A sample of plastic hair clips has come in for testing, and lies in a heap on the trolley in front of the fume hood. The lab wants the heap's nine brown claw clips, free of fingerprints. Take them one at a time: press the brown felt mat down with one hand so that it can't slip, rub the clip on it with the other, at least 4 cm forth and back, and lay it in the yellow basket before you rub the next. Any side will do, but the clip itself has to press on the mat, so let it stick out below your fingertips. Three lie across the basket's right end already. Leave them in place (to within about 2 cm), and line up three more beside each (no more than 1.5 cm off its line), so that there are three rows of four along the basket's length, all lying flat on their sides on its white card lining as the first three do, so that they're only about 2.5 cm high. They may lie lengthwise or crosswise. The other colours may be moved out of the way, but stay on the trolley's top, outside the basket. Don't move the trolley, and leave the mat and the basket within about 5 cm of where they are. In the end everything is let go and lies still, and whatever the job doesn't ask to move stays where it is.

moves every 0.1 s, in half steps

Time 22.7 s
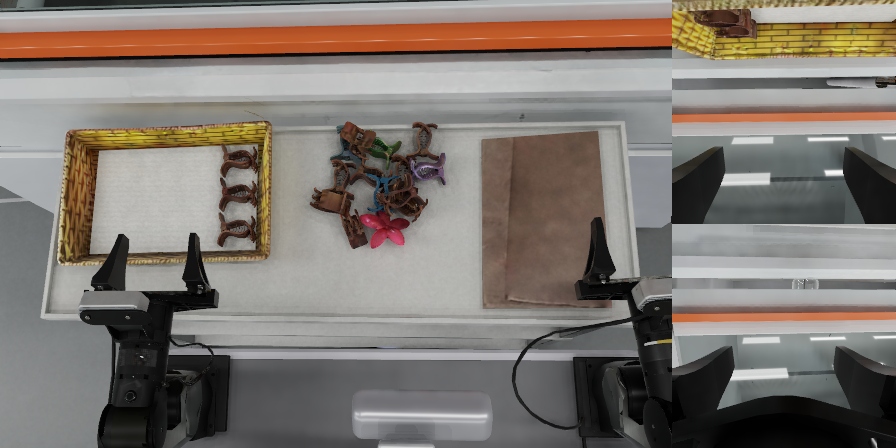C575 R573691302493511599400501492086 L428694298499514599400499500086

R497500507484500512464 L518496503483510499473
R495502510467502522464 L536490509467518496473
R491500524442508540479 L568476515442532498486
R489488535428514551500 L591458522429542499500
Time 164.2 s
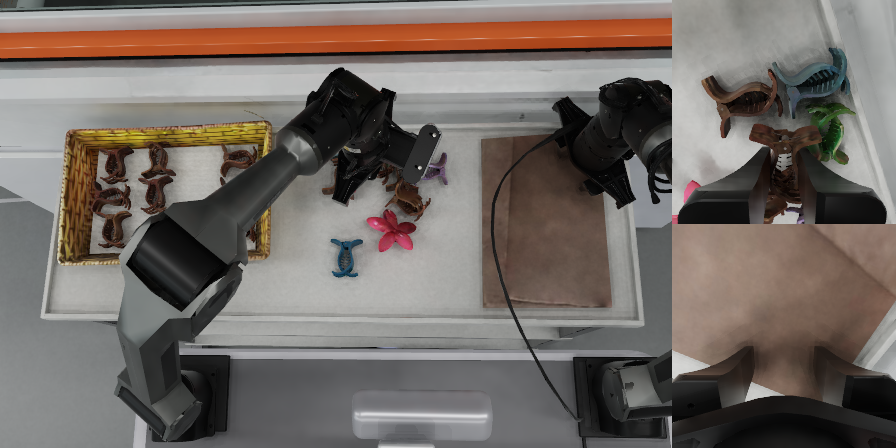C575 R568730330498600504454495588051 L494719330506600506540492591019

R505502478491496496500 L502400496517498485490
R507504477491496496500 L542424481513472476490
R507504477491496496500 L584446465509446464490
R507504477491496496500 L624466450499424449490
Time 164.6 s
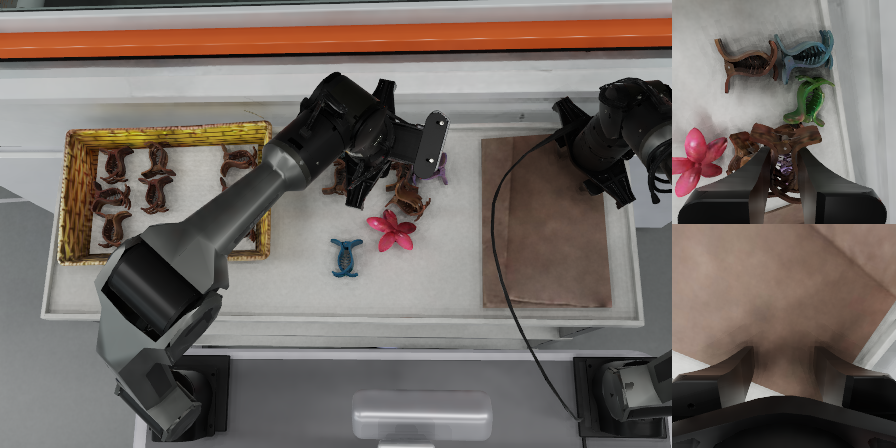C575 R568730330498600504454495588051 L501710327515598515521482596019

R507504477491496496500 L648474447495414438490
R507502477492496498500 L655476448487412433490
R507504477491496496500 L658472451482414431490
R505504478491496496500 L654490453484432442490
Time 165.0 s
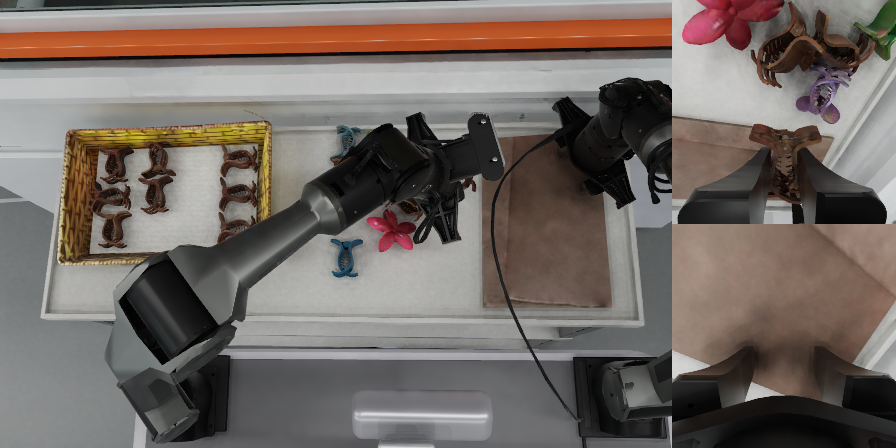C575 R568730330498600504454495588051 L524710317535592520469491595019

R505504478491496496500 L652514454485450453490
R507504477491496496500 L637530464495474468490
R507504477492496498500 L620534474503488477490
R507504477491496496500 L577528493508498483490
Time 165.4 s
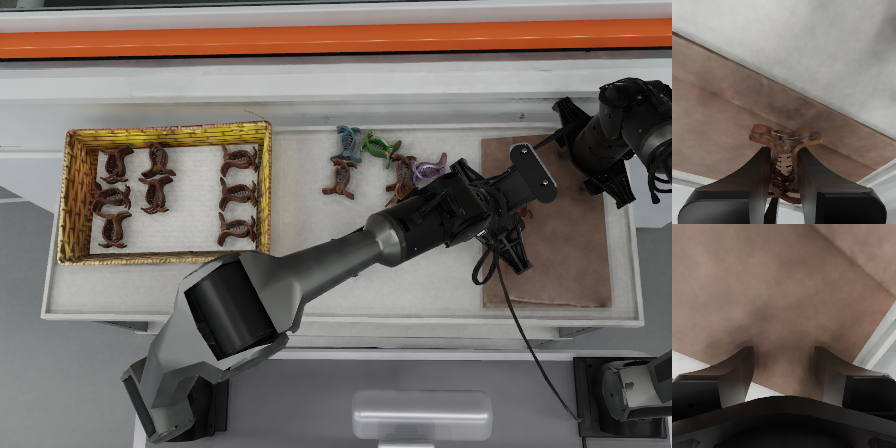C575 R568730330498600504454495588051 L542722309540590520453502588019

R505504478491496496500 L546520507510500485490
R505504478491496496500 L525508515511502487490
R505504478492496498500 L514510515509502488490
R507504477491496496500 L507510512506502491490
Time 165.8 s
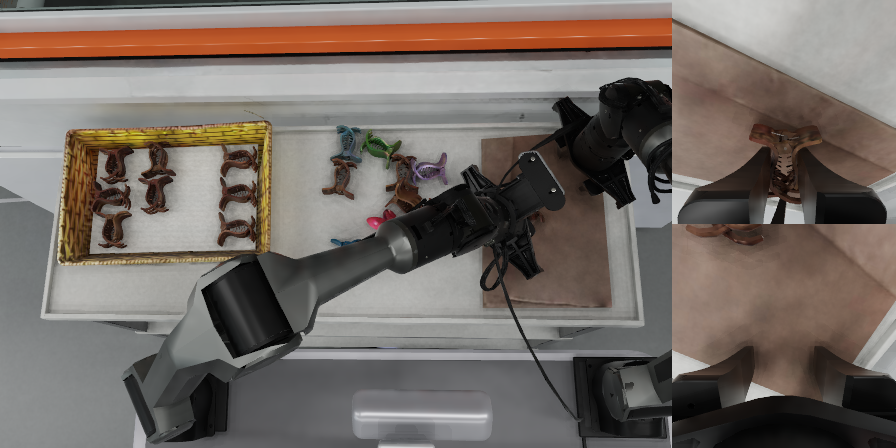C575 R568730330498600504454495588051 L546725310544587522453502588019

R507504477491496496500 L503508510506502494490
R505504478491496496500 L501508506
R505504478491496496500 L499508505
R507504477492496498500 L499506505
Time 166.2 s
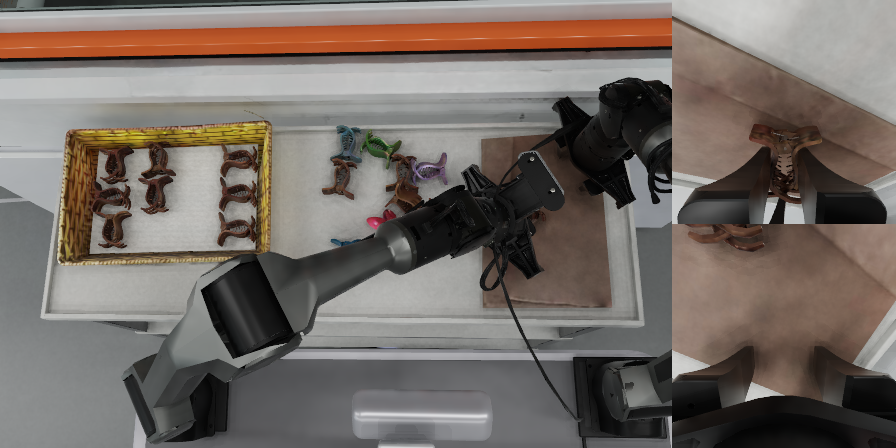C575 R568730330498600504454495588051 L546725310546586523453502588019

R507506477491496496500 L499506505
R505506478491496496500 L499506505
R505506478491496496500 L499506505
R505506478492496498500 L510504482503506501490
R507506477492496498500 L522502459503512501490
R507506477491496496500 L533502431502518499490
R505508478491494496500 L544502403502524499490
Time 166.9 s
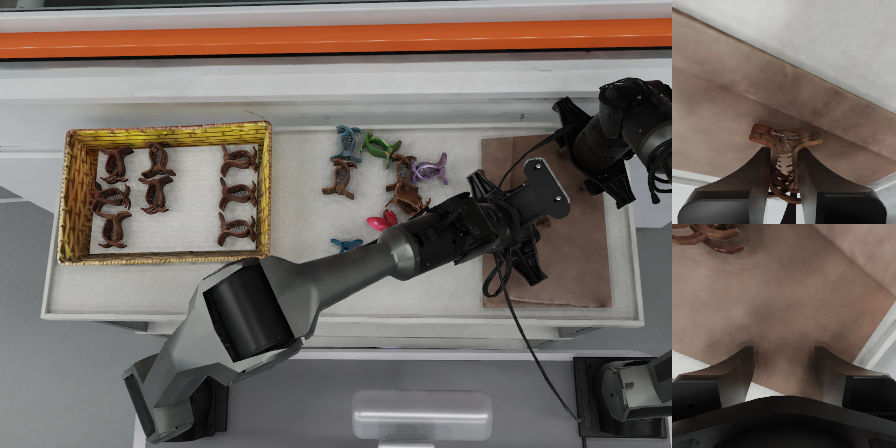C575 R568730330498600504454495588051 L548725308546586523455501589019

R505508478492496498500 L543506394500526500490
R505508478492496498500 L538506400500524500490
R505508478491496496500 L523506434500516500490
R505508478491494496500 L513506459500510500490
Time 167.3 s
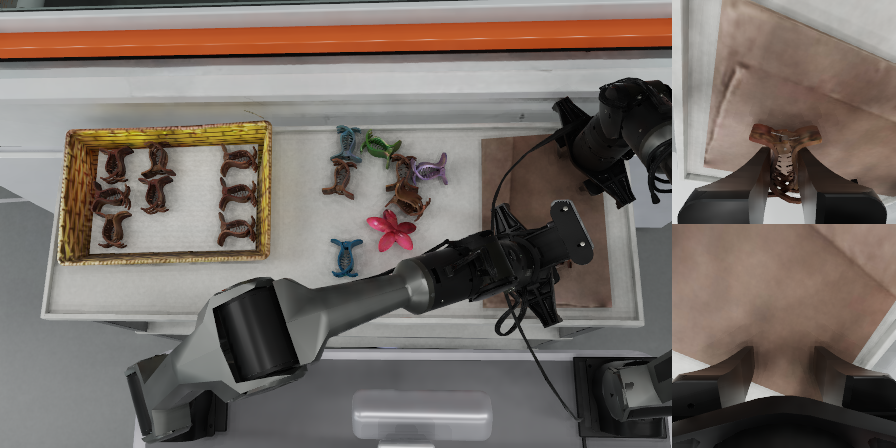C575 R568730330498600504454495588051 L554725294549586517465501594019

R505508478491496496500 L495506503500502500490
R507508477491496496500 L482504536500494500490
R507508477492496498500 L469504568500486500490
R505510478491496496500 L456504597503480501490
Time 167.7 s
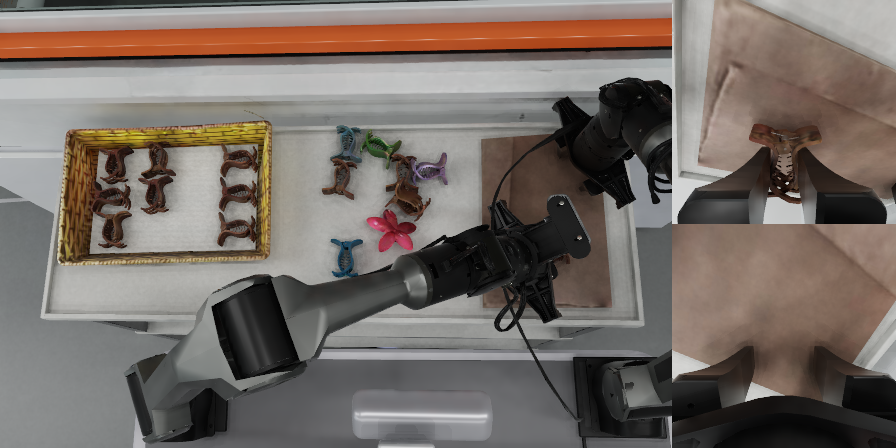C575 R568730330498600504454495588051 L552725298549586518462502592019

R505510478491496496500 L448504607504478502490
R505510478492496498500 L449504601504480502490
R505510478492496498500 L465504566503486501490
R505510478491496496500 L478504537503494501490
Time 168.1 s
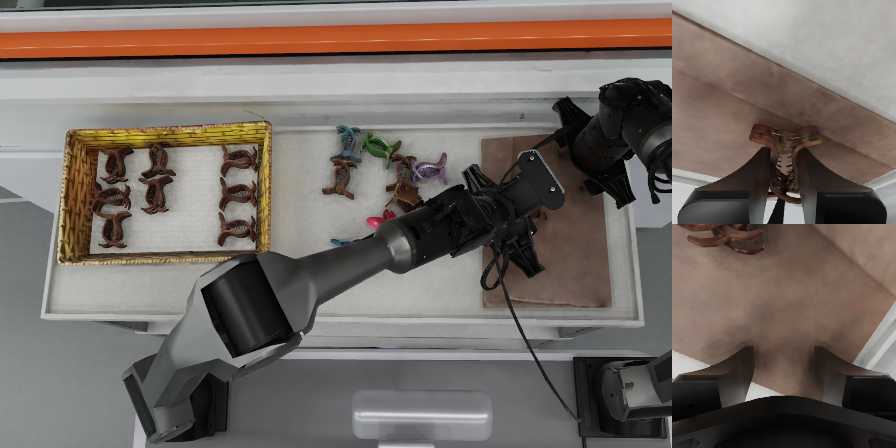C575 R568730330498600504454495588051 L546725311546586523452502588019

R505510478491496496500 L483478515
R505510478492496498500 L482450509
R507510477492496498500 L477414505
R507508477491496496500 L478380502503502498490
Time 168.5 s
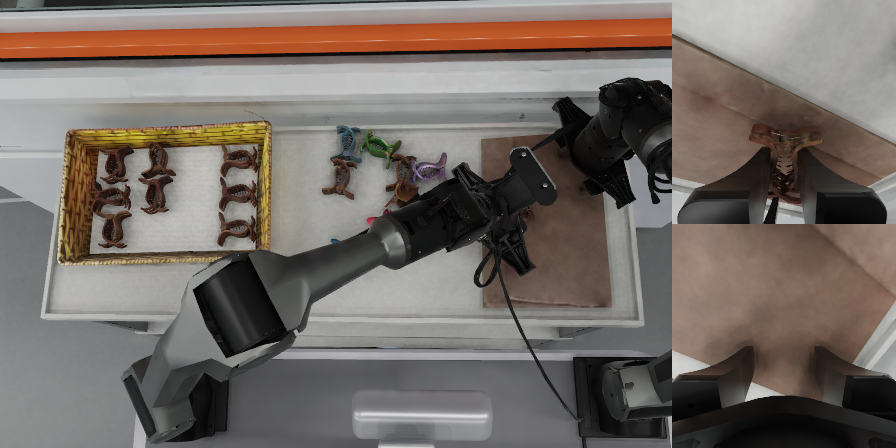C575 R568730330498600504454495588051 L542723310541589520451503587019

R505508478491494496500 L453372515511506498490
R505508478491494496500 L423384528516510504490
R505508478491496496500 L379422540521516515490
R507506477491496496500 L352454545523518526490
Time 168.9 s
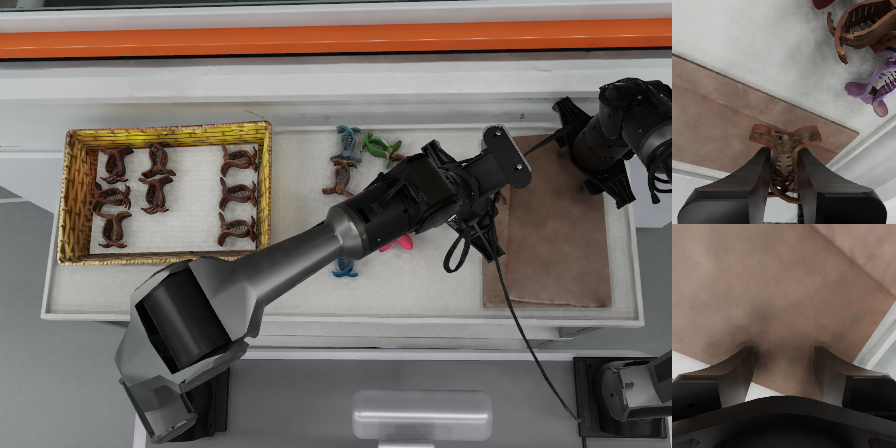C575 R568730330498600504454495588051 L527710313535591522455496589019

R507506477492496498500 L339470546520518530490
R505506478492496498500 L337474548519518531490
R505506478491496496500 L337476548515520528490
R505504478491494496500 L336482546512520528490
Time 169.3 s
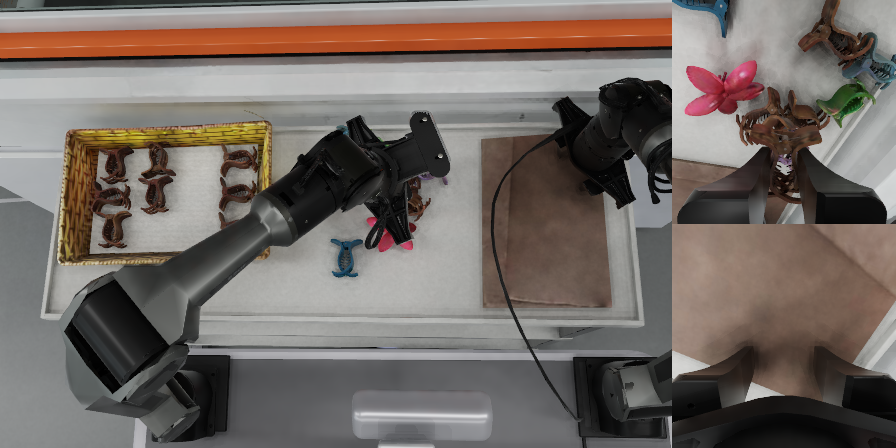C575 R568730330498600504454495588051 L499708320521595524465484592019

R505504478491496496500 L333486545508522528490
R507504477491496496500 L334488542505522527490
R507502477492496498500 L334490542501522525490
R507502477491496496500 L333492541498522524490
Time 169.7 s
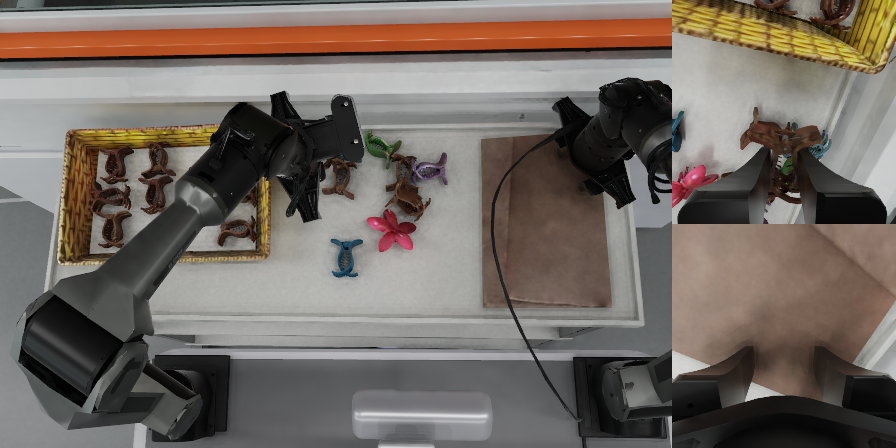C575 R568730330498600504454495588051 L471707327510597523477480595019

R505502478491496496500 L332494539493522523490
R505500478491496496500 L332496536491524520490
R507500477491496496500 L336494534489524516490
R507500477491496496500 L339494535487524513490
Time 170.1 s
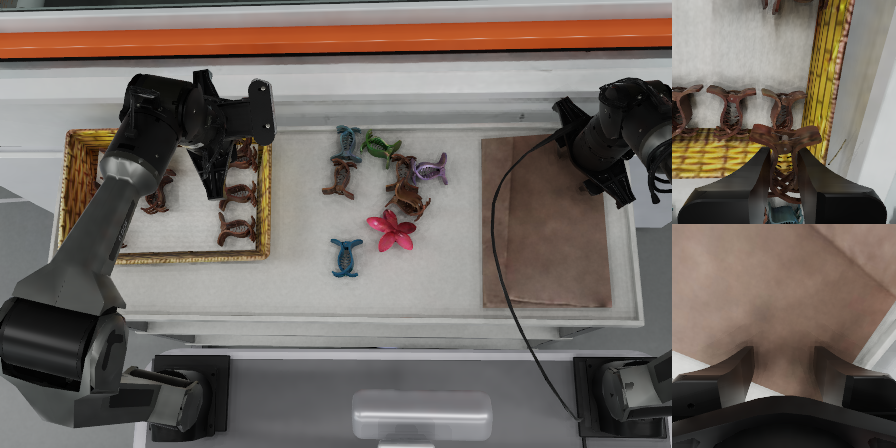C575 R568730330498600504454495588051 L445706332502598518488482598019

R507500477491496496500 L376526526479520508490
R507500477491496496500 L410554517473516505490
R507500477491496496500 L458570507472512500490
R507498477491496496500 L486568499476508498490
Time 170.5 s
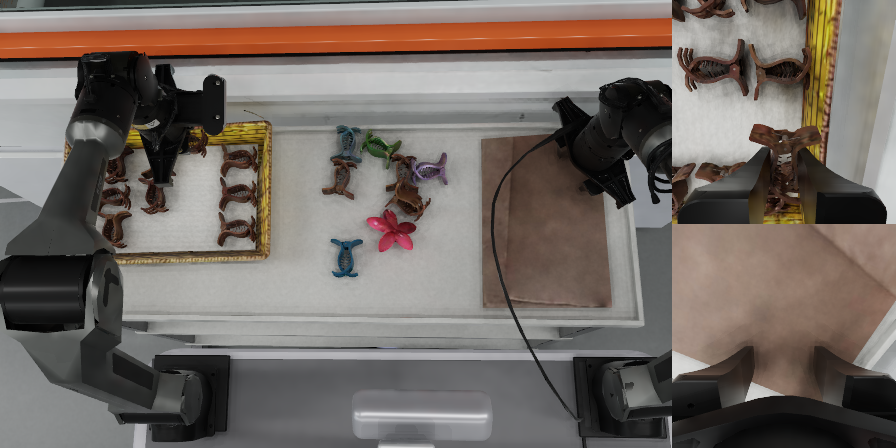C575 R568730330498600504454495588051 L427715336499600505496495600019

R507498477491496496500 L499540498486504497490
R507498477491496496500 L503516501493502497490
R507498477491496496500 L504500502
R507498477491496496500 L503496501
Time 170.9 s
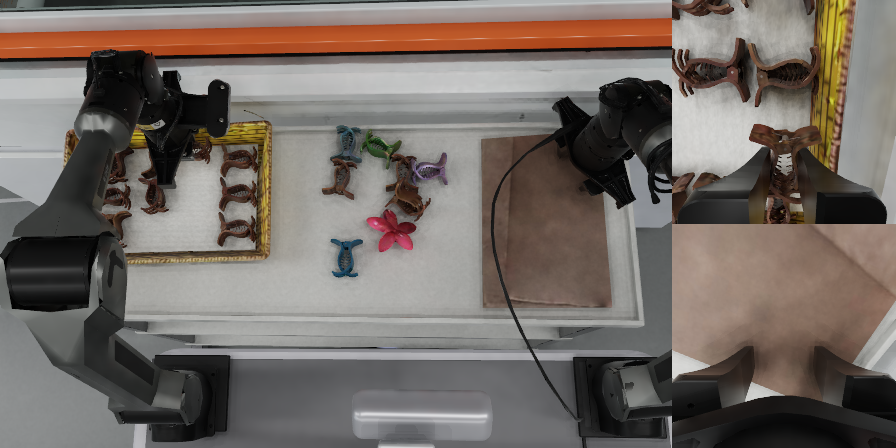C575 R568730330498600504454495588051 L427719336500600500497500600019

R507498477491496496500 L503498501
R507498477491496496500 L504498500
R507498477491496496500
R507498477491496496500
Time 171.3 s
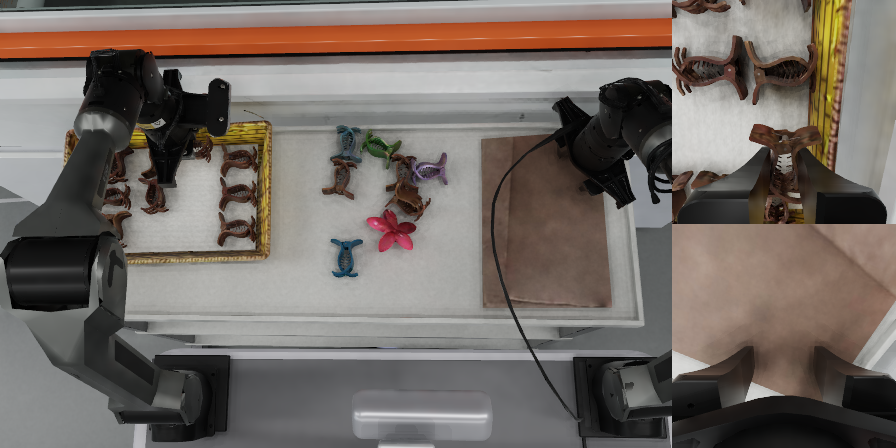C575 R568730330498600504454495588051 L427718336500600501498499600019

R507498477491496496500
R507498477491496496500
R507498477491496496500
R507500477491496496500
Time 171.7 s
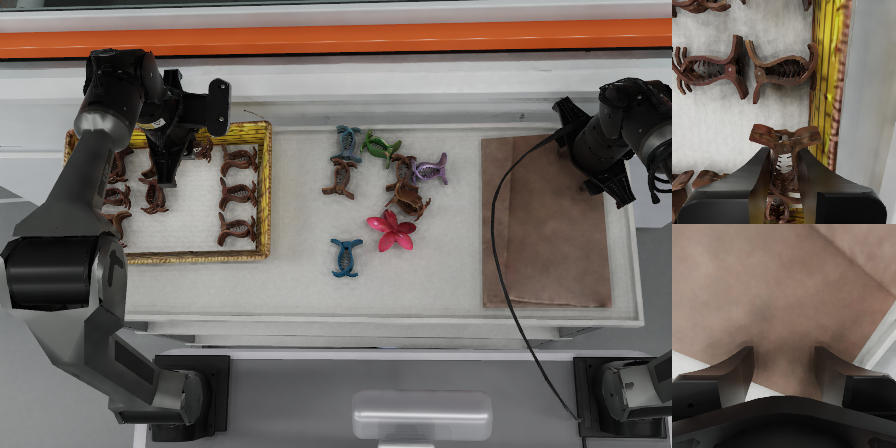C575 R568730330498600504454495588051 L427718336500600500498500600019

R507500477491496496500
R507498477491496496500
R507498477491496496500
R507500477491496496500 L500516500
R507500477491496496500 L500534500500496500490
R507500477491496496500 L498546501
R507500477491496496500 L499552503
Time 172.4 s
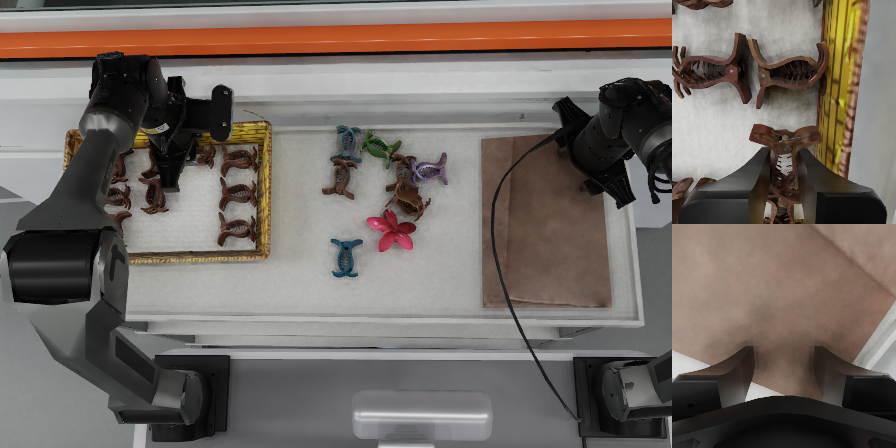C575 R568730330498600504454495588051 L427723335501600498498502600019

R507500477491496496500 L499536503
R507500477491496496500 L499518503
R507500477491496496500 L499506503
R507500477491496496500 L499504503
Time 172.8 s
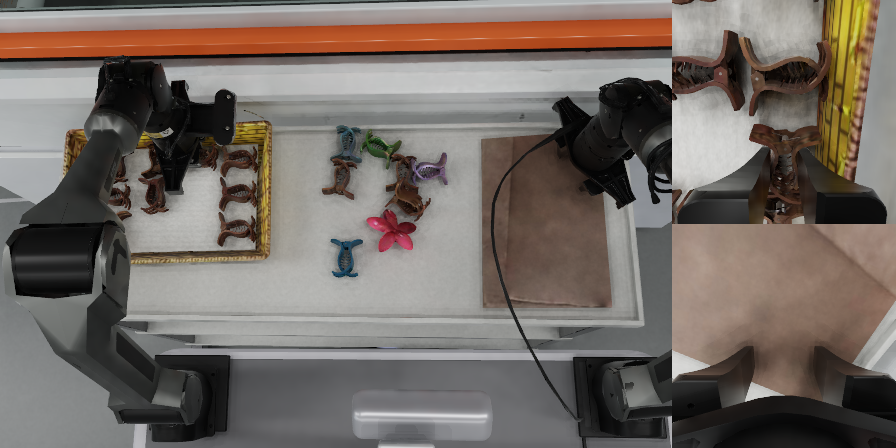C575 R568730330498600504454495588051 L427726336501600499497501600019

R507500477491496496500 L498504501
R507500477491496496500 L498504501
R507500477491496496500
R507500477491496496500
R507500477491496496500
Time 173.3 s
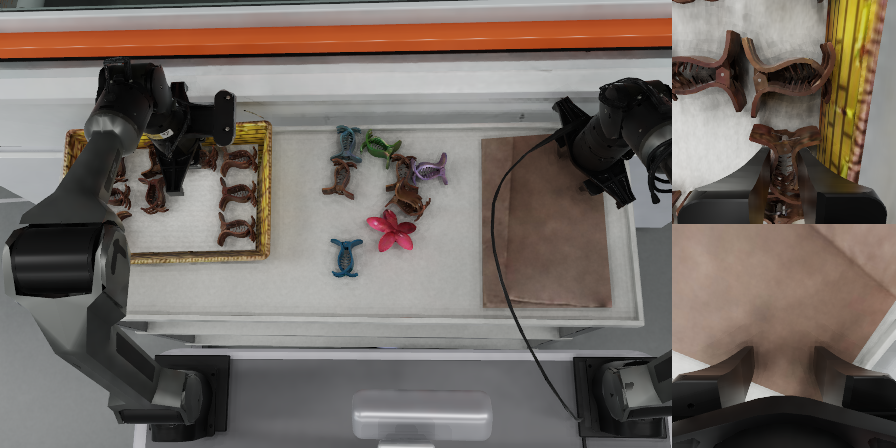C575 R568730330498600504454495588051 L427726335501600499496501600019

R507500477491496496500
R507500477491496496500 L500500500500500500514
R507500477491496496500 L500500500500500500509
R507502477491496496500 L500500500500500500506
R507502477491496496500
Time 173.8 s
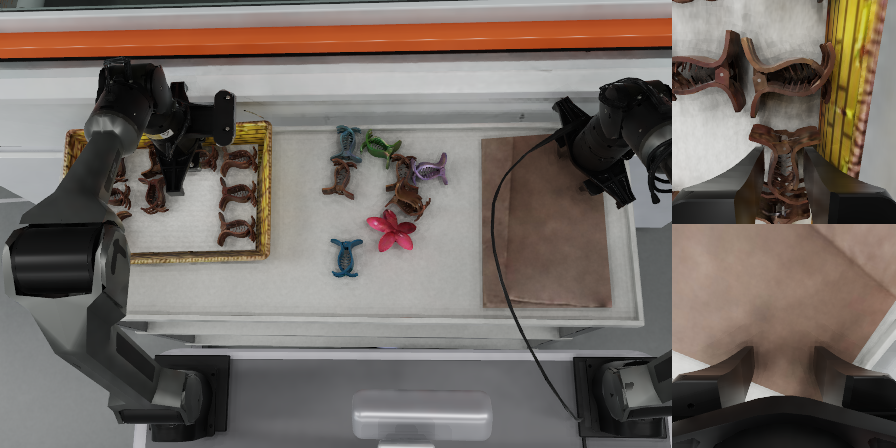C575 R568730330498600504454495588051 L427726336501600499496501600028

R507502477491496496500
R507502477491496496500
R507502477491496496500
R505502478492496498500
R507502477491496496500 L500472500503500501500
R507502477491496496500 L500446500507500500500
R505502478491496496500 L516416500512490500500
R507502477491496496500 L533398496512480497500
R507502477492496498500 L580426489509448495531
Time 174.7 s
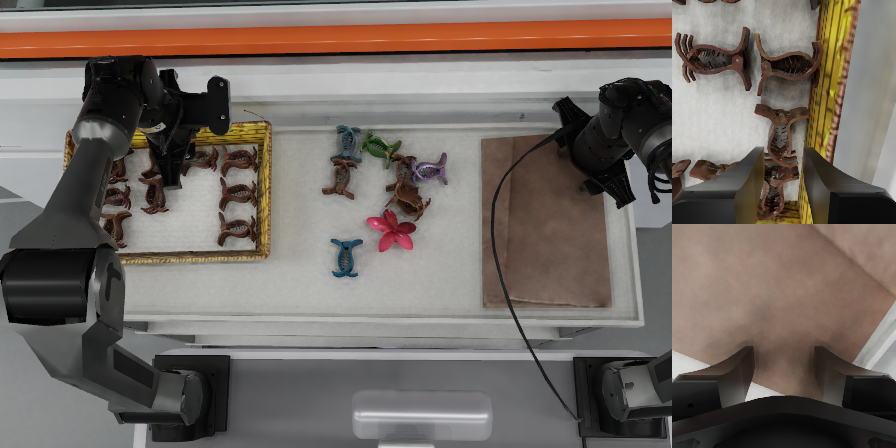C575 R568730330498600504454495588051 L430715336501600506488495599035

R507502477491496496500 L623460484504424491531
R505502478491496496500 L649486480502404487517
R505504478491496496500 L654492479501398486500
R507504477491496496500 L652492480500396484500
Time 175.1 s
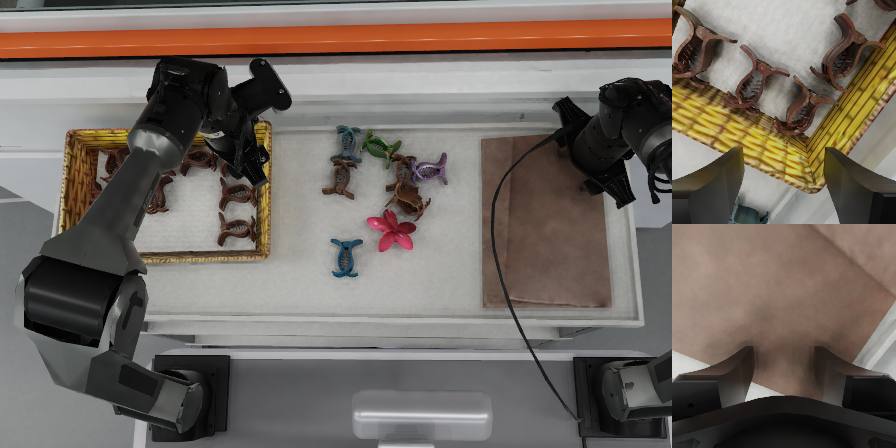C575 R568730330498600504454495588051 L453712332503600507440496580058

R507504477491496496500 L653490482500396484500
R507504477491496496500 L649496484498398485500
R507504477491496496500 L647500483495402484500
R507504477492496498500 L605524488491428494500
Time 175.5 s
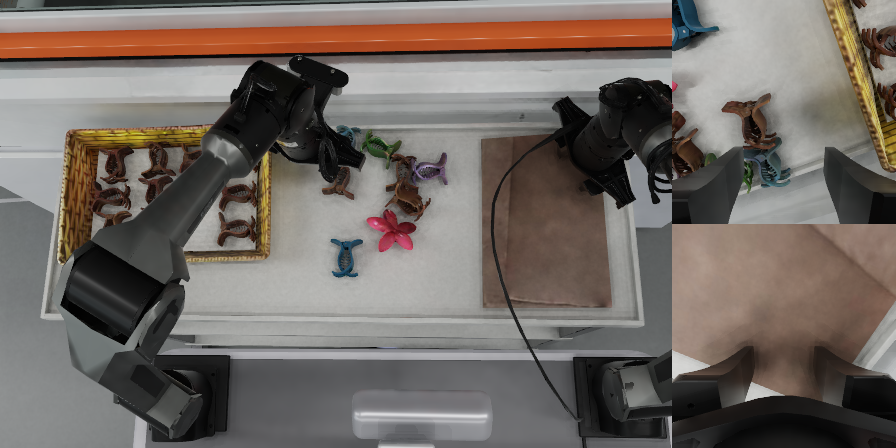C575 R568730330498600504454495588051 L477713329505600508407502536058

R507504477491496496500 L568546492488454500500
R505504478491496496500 L530554496488480507500
R505504478491496496500 L512552500489492509500
R507504477491496496500 L507528503494498506500
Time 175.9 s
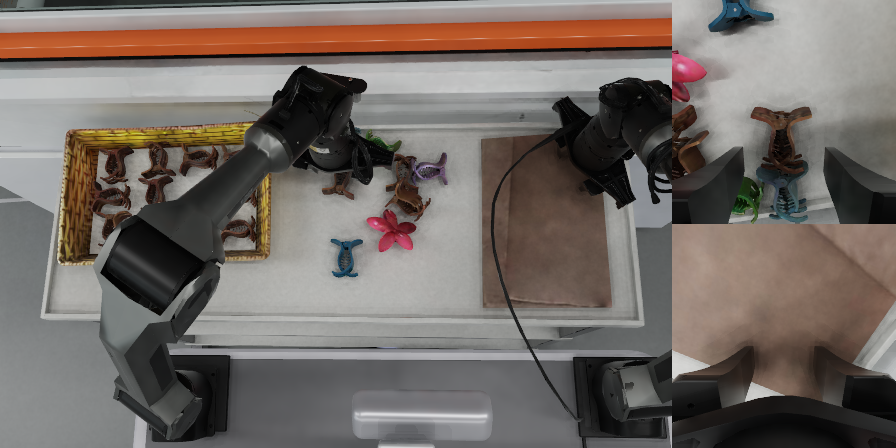C575 R568730330498600504454495588051 L482722328501600500402501521058

R507504477491496496500 L507508503
R507504477492496498500 L508494505
R505506478492496498500 L508490505
R505506478491496496500 L505492504
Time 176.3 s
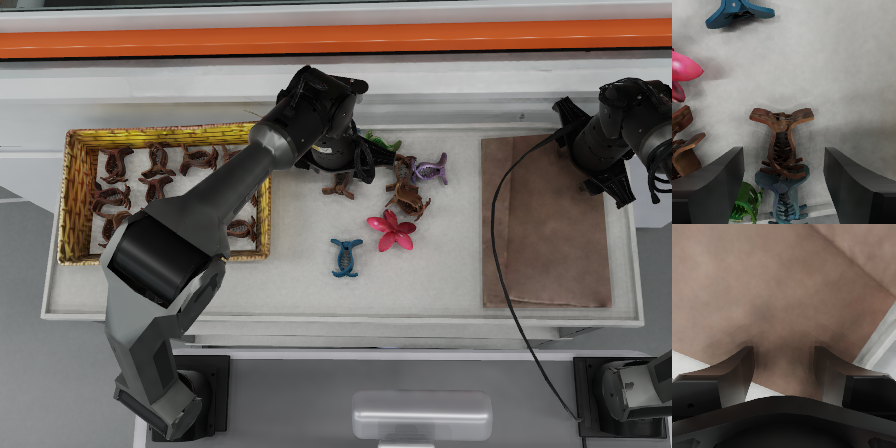C575 R568730330498600504454495588051 L483723328501600499402501520058

R505506478491494496500 L505492504
R505506478491496496500 L504494502
R507506477492496498500 L501494502
R507506477492496498500
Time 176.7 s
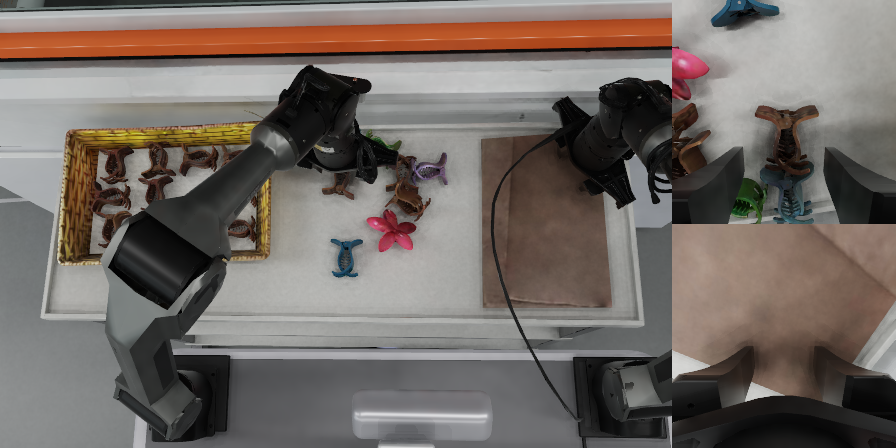C575 R568730330498600504454495588051 L484723329501600500402501521058

R505506478491496496500
R504506476491494496500
R505506478492496498500 L498512501
R507506477491496496500 L498528501
R505508478491496496500 L500540500
R505508478491496496500 L500550500
R507508477491496496500 L500538500
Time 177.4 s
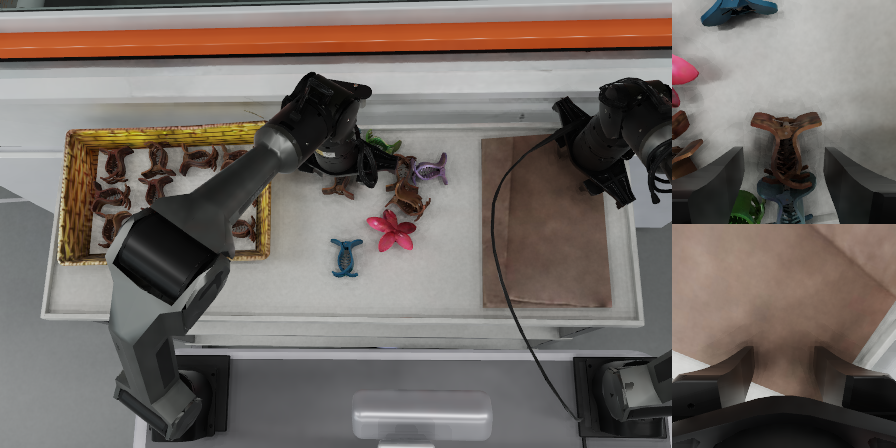C575 R568730330498600504454495588051 L483727328501600500402501521058

R507508477492496498500 L498524501
R505508478492496498500 L498512501
R505508478491496496500 L498510501
R505508478491494496500 L498510501500500500460
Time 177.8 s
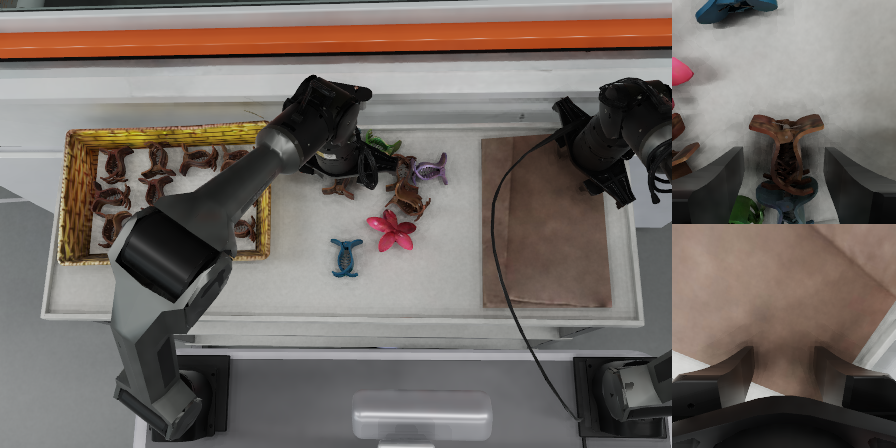C575 R568730330498600504454495588051 L483729328501600500402501521051

R505508478491496496500 L498510501500500500460
R507508477492496498500 L497508499500502500460
R507508477492496498500 L497504499500500500477
R505508478491496496500 L497504499500500500482
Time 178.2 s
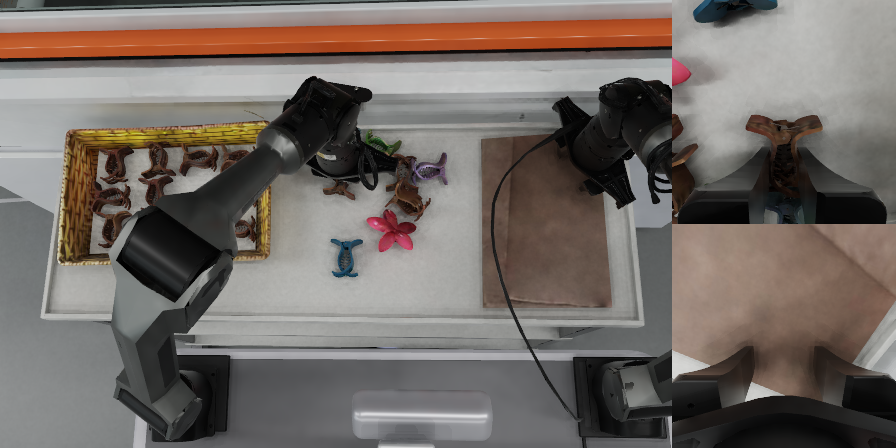C575 R568730330498600504454495588051 L483729328501600500402501521019

R504508476491494496500 L497504499500500500482
R505508478491496496500 L499504498500502500482
R507508477491496496500
R507508477492496498500
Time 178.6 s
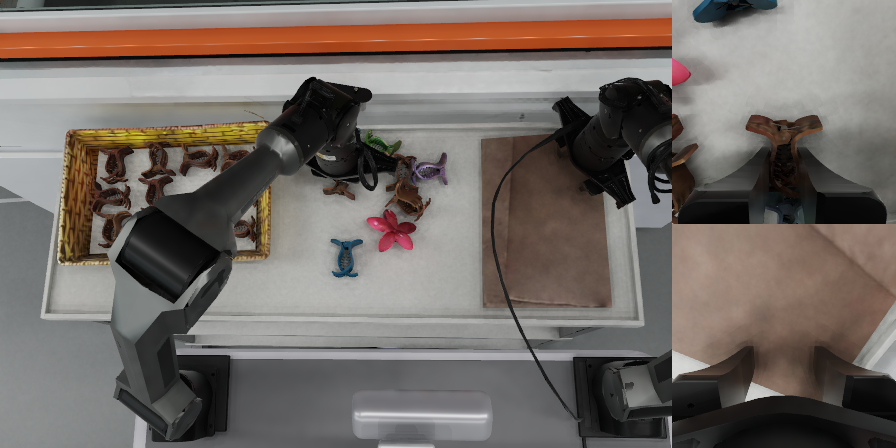C575 R568730330498600504454495588051 L483729328501600500402501521019

R507508477492496498500
R505508478491496496500
R504508476491494496500
R505508478491496496500
R507508477491496496500
R507508477491496496500
R507508477491496496500 L500478500503500498490
R507508477491496496500 L500452500507500496490
R507508477492496498500 L500426500510500494490
R507508477491496496500 L501406502514500492490
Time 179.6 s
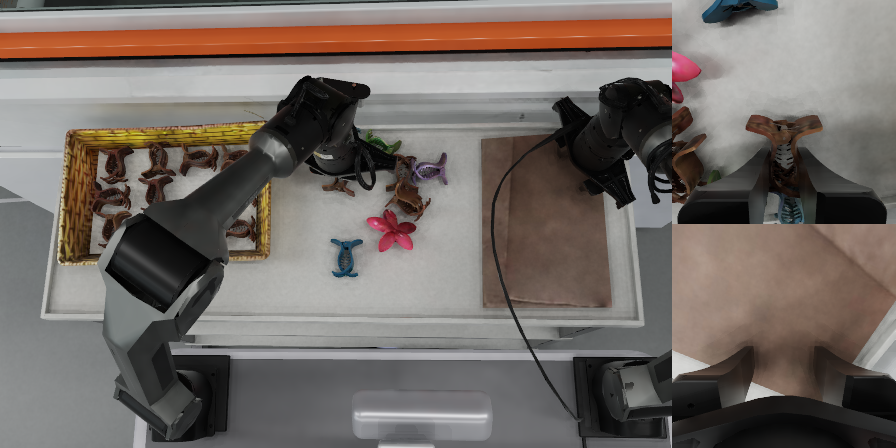C575 R568730330498600504454495588051 L484724329504600504402503522019

R505508478491496496500 L504398500514498489490
R505508478491496496500 L510394501516496488490
R507508477491496496500 L560418487516474476490
R507508477491496496500 L610444473513454464490
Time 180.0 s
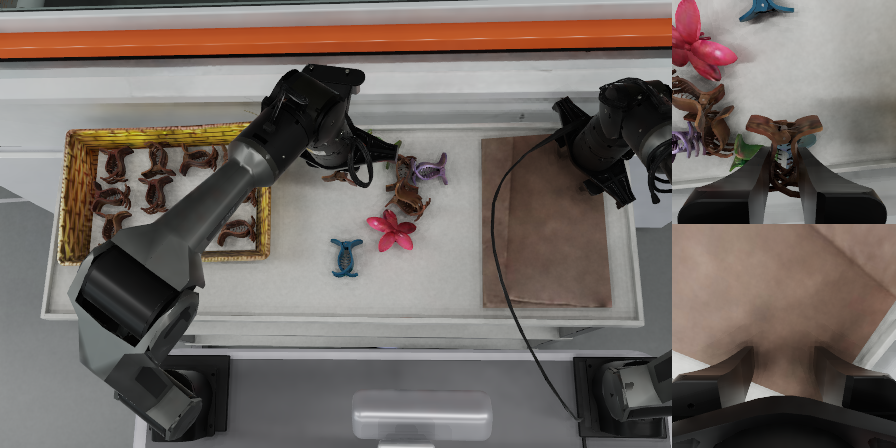C575 R568730330498600504454495588051 L487711327510599512402508516019

R507508477492496498500 L654466460508438451490
R507508477492496498500 L672476456502430442490
R505508478491496496500 L678478455494428436490
R504508476491494496500 L681478458489428432490
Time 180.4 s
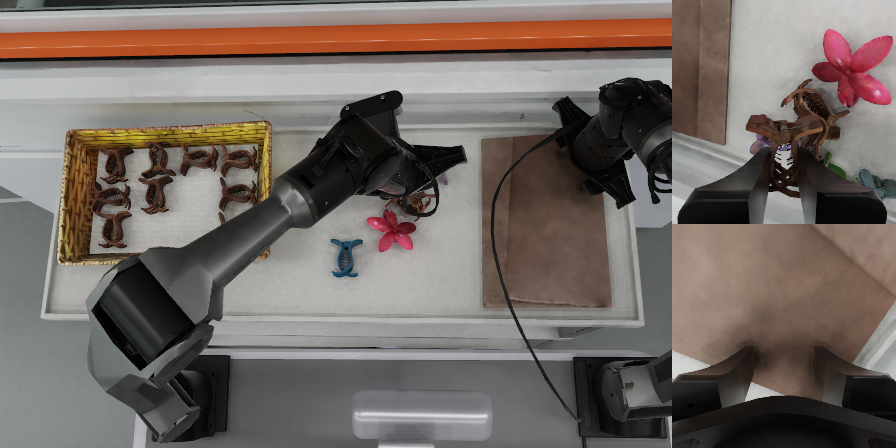C575 R568730330498600504454495588051 L513710320529594520408533480019

R505508478491496496500 L677498460486442443490
R507508477491496496500 L674512462488456453490
R507508477492496498500 L658524467495474468490
R505508478491496496500 L643530474500488477490
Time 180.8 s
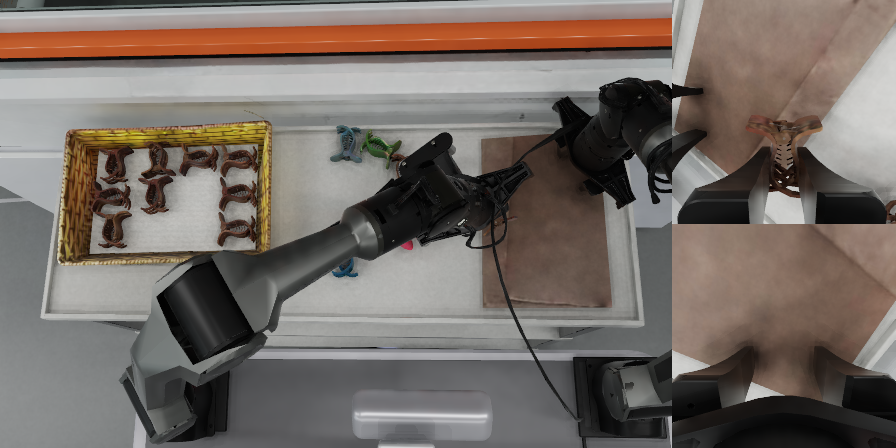C575 R568730330498600504454495588051 L537718311539589521422545456019

R505508478491496496500 L595530491506496482490
R505508478491496496500 L556526503507498484490
R507508477491496496500 L530514510508498486490
R507508477491496496500 L518508515508498486490
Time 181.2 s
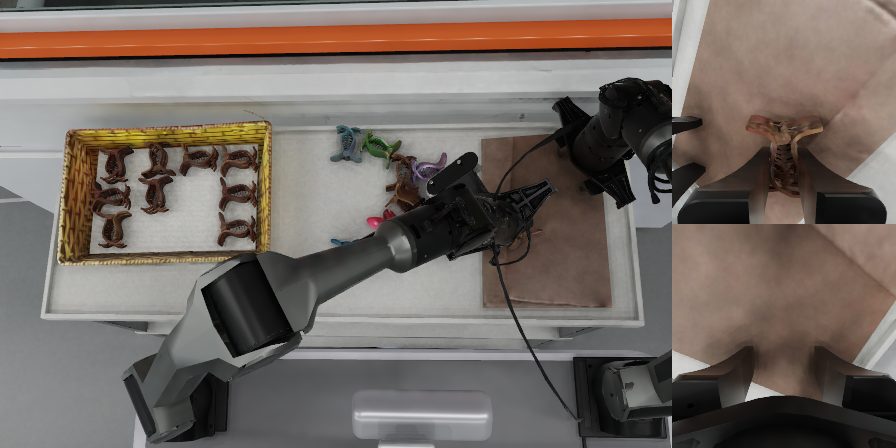C575 R568730330498600504454495588051 L545726310543588523424548456019

R507508477491496496500 L512506512505498490490
R507508477492496498500 L508504509503500493490
R505508478492496498500 L504504507
R505510478491496496500 L503504505
